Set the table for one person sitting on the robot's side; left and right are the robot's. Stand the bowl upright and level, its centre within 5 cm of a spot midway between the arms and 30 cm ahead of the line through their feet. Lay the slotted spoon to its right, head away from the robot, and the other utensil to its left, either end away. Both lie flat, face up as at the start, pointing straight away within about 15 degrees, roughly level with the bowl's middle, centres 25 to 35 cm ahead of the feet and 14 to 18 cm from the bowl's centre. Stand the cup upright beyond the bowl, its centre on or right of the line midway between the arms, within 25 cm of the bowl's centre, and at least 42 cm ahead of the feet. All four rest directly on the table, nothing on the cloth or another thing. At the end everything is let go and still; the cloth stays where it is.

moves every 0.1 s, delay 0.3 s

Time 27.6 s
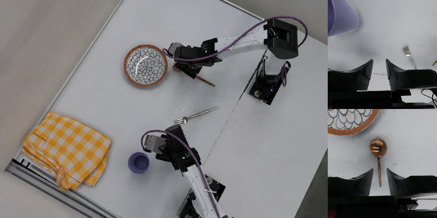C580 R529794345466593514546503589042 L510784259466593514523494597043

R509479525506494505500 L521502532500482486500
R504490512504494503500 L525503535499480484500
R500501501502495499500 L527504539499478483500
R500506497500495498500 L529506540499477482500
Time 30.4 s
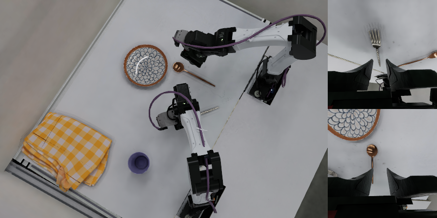C580 R531782354454587518539501592042 L529793295502600502466499594043

hold
hold
hold
L500503500
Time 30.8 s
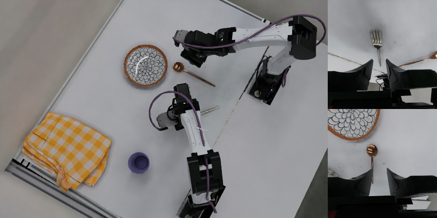C580 R531782354454587518539501592042 L529793294503600500466500594043

L502505499501499500500
L503508499
L504511497
L504512496
L503513497
L502513499500499500500
L502515499
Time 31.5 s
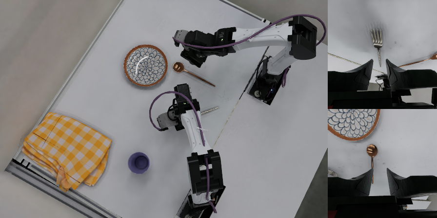C580 R531782354454587518539501592042 L530794294503600500466501594043

L502517498
L502516497
L501515497
L501515498
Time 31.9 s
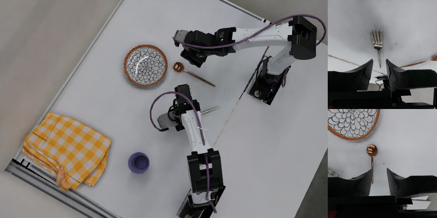C580 R531782354454587518539501592042 L530796294503600500465501594043

L501516497
L501517497
L501516497
L501515498
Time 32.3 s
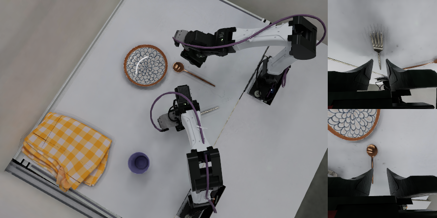C580 R531782354454587518539501592042 L530799294503600500465501594043

L501515498
L501516497
L501517497
L501516497
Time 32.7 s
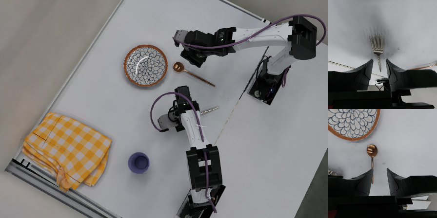C580 R531782354454587518539501592042 L530801294503600500465501594043

L500500500
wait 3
L500500501501500500460
L500500501501500500460
L500500501501500500471
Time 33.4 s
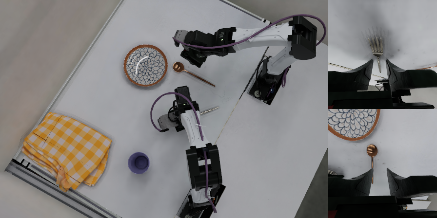C580 R531782354454587518539501592042 L530803294503600500465501594043

L500501501500500500495
L500500501500500500495
L500500500500500500495
hold
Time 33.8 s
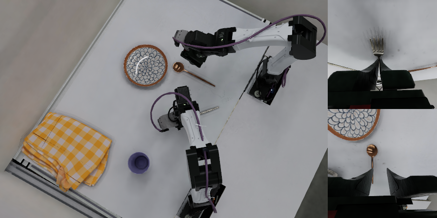C580 R531782354454587518539501592042 L530803294503600500465501594006

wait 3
L500490500
L500480500
L490473498500507500495
L480468493501515500495
L467473487501522501495
L456480482501526501495
L465485484501521501495
